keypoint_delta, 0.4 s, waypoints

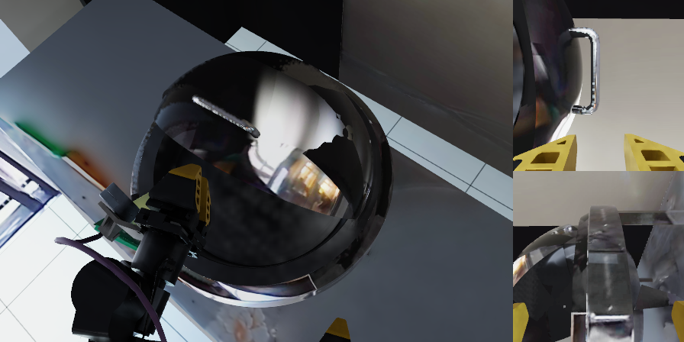R 35 754 75, 30 2 95, 1 100 -3, 92. L -144 494 234, 33 2 94, -1 -100 3, 27. Camera 995, -12 89 43, 99 13 0

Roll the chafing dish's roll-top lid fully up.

R500500500500496500500505500 L499500501500496500498505500
